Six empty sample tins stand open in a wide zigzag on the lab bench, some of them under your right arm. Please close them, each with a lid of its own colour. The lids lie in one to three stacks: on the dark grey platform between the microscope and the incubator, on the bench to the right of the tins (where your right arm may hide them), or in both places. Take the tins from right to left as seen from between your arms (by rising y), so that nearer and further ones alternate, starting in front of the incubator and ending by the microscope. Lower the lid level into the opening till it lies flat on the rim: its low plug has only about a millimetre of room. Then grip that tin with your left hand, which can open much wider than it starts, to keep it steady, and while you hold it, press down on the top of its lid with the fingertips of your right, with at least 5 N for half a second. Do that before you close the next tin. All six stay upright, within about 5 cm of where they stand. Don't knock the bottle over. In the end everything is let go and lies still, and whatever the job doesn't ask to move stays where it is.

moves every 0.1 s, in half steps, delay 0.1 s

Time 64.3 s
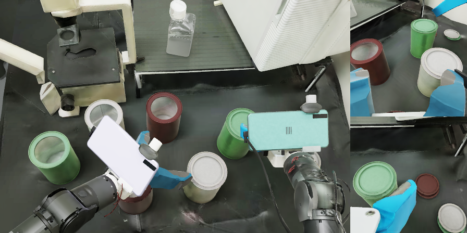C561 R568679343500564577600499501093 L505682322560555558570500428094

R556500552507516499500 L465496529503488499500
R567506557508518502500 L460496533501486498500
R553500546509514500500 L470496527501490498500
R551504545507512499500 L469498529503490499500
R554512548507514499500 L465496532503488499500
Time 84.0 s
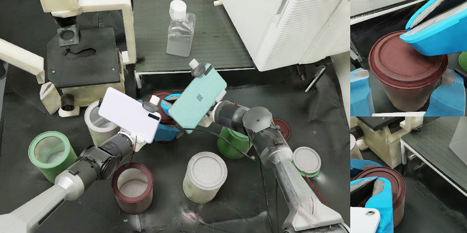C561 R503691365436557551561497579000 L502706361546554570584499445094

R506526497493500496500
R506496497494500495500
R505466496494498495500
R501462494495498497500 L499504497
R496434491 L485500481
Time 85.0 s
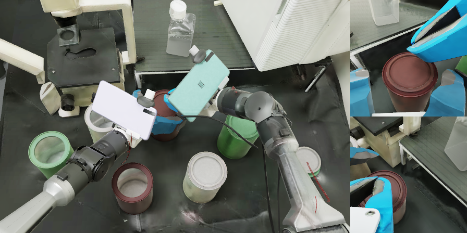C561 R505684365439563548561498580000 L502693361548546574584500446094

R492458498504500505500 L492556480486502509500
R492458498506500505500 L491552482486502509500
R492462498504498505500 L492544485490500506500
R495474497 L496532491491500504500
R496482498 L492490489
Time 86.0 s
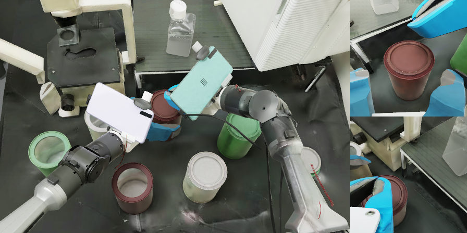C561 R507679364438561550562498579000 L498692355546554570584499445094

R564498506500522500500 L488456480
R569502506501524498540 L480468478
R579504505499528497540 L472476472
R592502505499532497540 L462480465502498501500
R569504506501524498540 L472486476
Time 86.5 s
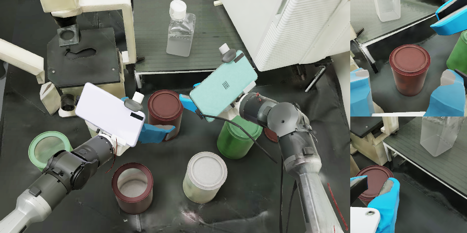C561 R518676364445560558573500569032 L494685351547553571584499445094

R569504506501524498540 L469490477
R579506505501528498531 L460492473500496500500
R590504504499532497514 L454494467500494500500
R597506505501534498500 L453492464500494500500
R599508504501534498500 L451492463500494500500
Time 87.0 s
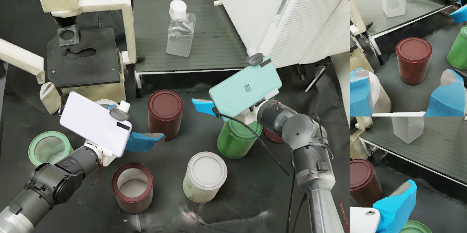C561 R535674364459560568585500552093 L486684343545554571585499447094

R595510504501534498500 L452494466502494501500
R595514504499534497500 L450494465502494501500
R597516503501536498500 L450496465502494501500
R593518503501534498500 L452496466499494502500
R593522503501534498500 L452494466499492502500
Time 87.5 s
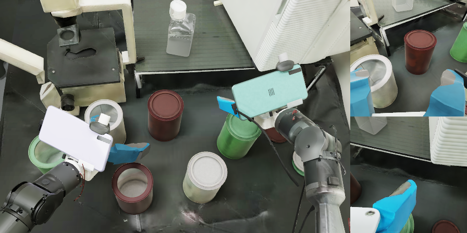C561 R551675364473561575594501533093 L478684336542554573587499451094

R595524504501534498500 L451496463500492500500
R591524502501532498500 L453496464500492500500
R594526502501534498500 L450498465500492500500
R594528502502534496500 L453498464500492500500
R591530502502532496500 L453498464500492500500
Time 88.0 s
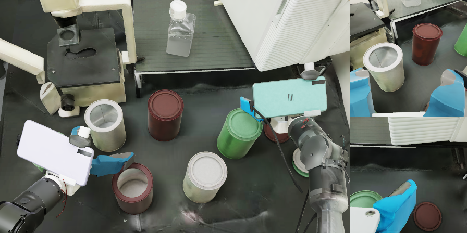C561 R570680363492561579600502508093 L467684328537555575590499456094

R589536501502532496500 L456498464500492500500
R588542501502532496500 L455498465499492502500
R587550502502532496500 L456498464499492502500
R562540503502520496500 L470498475500494500500
R550554503499514497500 L468498474500492500500
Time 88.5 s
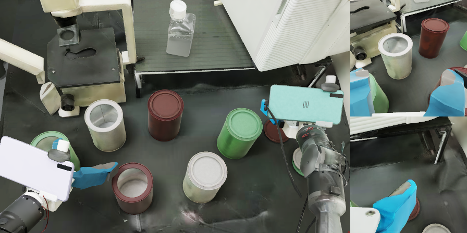C561 R587686363511560579599501485093 L458683321533556576592499461094

R546566506499512497500 L463498472500492500500
R549582505499514497500 L454498467500490500500
R537562503499510497500 L466500478501492503500
R523566503 L486500488
R515574506 L497498496
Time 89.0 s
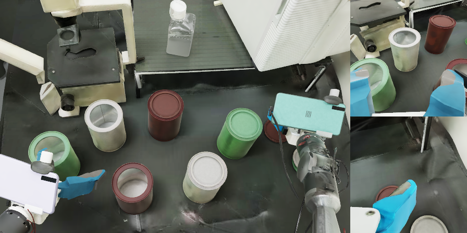C561 R595698362518561577597502476093 L451683315528556578594500466094

R512584506 L498496499
R507570504 L501496498
R504558505 L500496500
R502548505
R502546505
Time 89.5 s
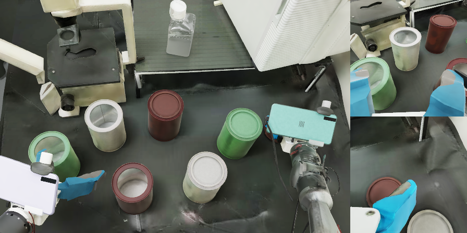C561 R596711362519561577597501475093 L451683315528556578594500467094

R501544503
R500540500
R500534500
R500530500
R500528500
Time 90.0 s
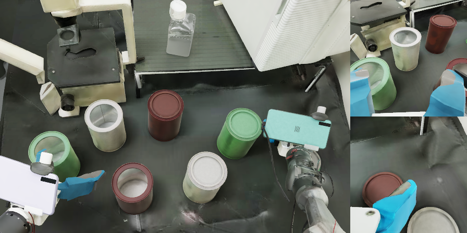C561 R596717363519560577597502475093 L451683315528556578594500467094

R500528500
R500530500
R500524500
R498518499
R498514499
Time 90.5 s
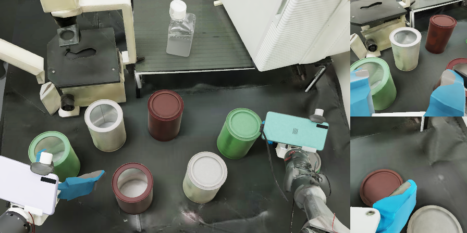C561 R596720363519560578597502475093 L451683315528556578594500467094

R498514499
R499514497
R497514496
R496512498
R498506499
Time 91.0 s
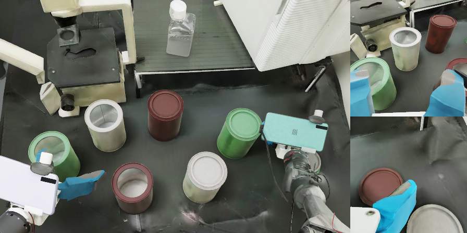C561 R597721363519560577597501475093 L451683315528556578594500467094

hold
hold
hold
R500510509
R502516514
R502518517
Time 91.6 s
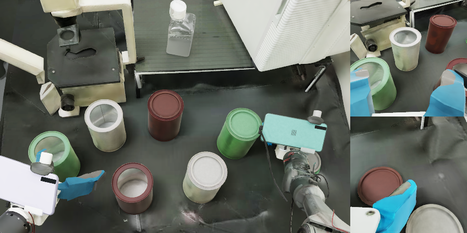C561 R597723363519561577597500476093 L451683315528556578594500467094

R504510518
R503502520
R502498522
R504498522
R504500522
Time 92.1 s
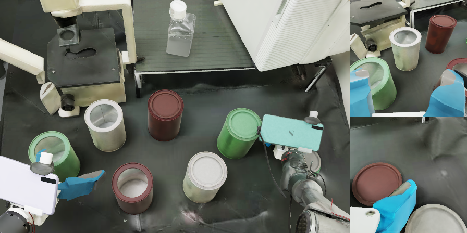C561 R597727364519561577597500476093 L451683315528556578594500467094

R501502519
R501500512
R499502506
R500502504
R498500504
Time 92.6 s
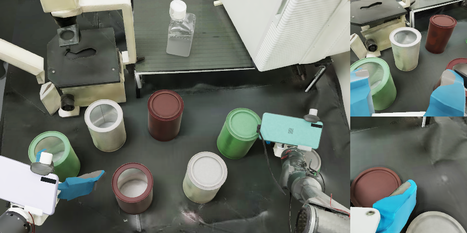C561 R598727367519560578597499477093 L451683315528556578594500467094

R498502504
hold
hold
hold
hold
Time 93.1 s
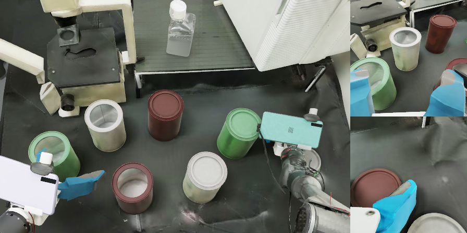C561 R598727367519560578597499476093 L451683315528556578594500467094

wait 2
R499504497
R499504497497500501483
R499502497497500501483
R499504497497500501492
R499504497497500501493
R497504496498500499493
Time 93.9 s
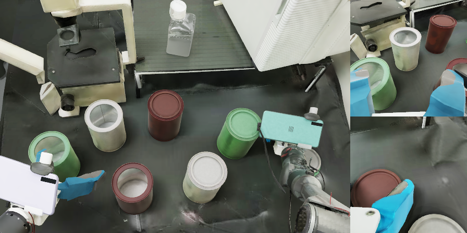C561 R598726368519560578597500476083 L451683315528556578594500467094

R499504497498500499493
R500504496
R500504496
R499496497
R499490497
R498468495
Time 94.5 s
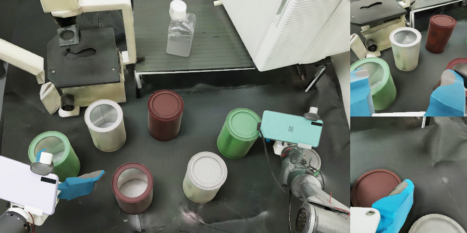C561 R598726368519560577597500476083 L451683315528556578594500467094

R498446495
R502402501
R505358512508500497490
R507328517511500497490
R508322515511500497504
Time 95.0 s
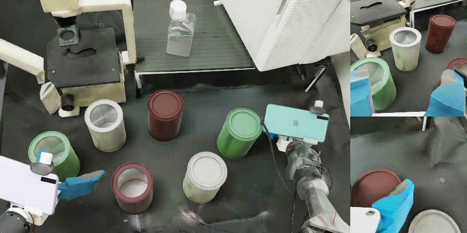C561 R596715365518565574597501476083 L451683315528556578594500467094

R495332502509498496500
R483340489507496495490
R452366471506490497490
R425384459506484497504
R414420457506480497500
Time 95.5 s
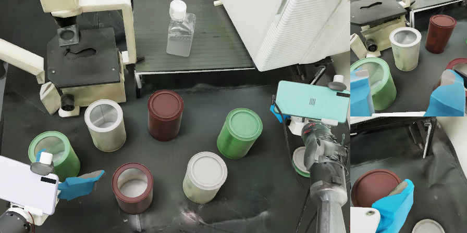C561 R591687362515564576598501480083 L451683315528556578594500467094

R419446460508480497500
R426458464508482497500
R449470476508486497500
R448476475508486497500
R442478472508482497500
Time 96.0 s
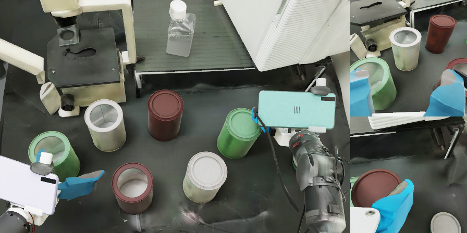C561 R575681354505564577600501493083 L451683315528556578594500467094

R430478466508480497500
R449476476508484497500
R447478477508482497500
R441478474508480497500
R429480468508476497500
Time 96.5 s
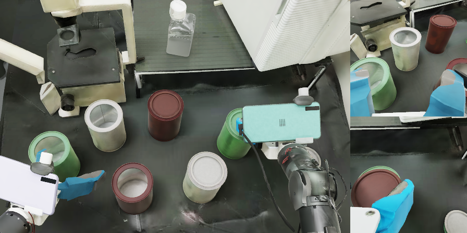C561 R564681347496564577600501504083 L451683315528556578594500467094

R447480477510482498500
R448480475510480498500
R441482471509478500500
R429482468509474500500
R445482476509480500500
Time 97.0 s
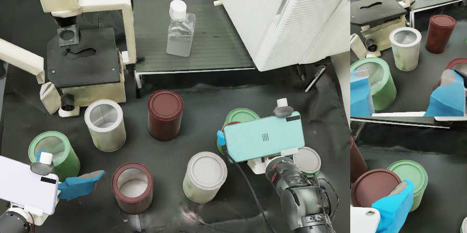C561 R549681339483564575598501521083 L451683315528556578594500467094

R444484478509478500500
R438484472509476500500
R429486468509472500500
R447484477509478500500
R448484478508480502500
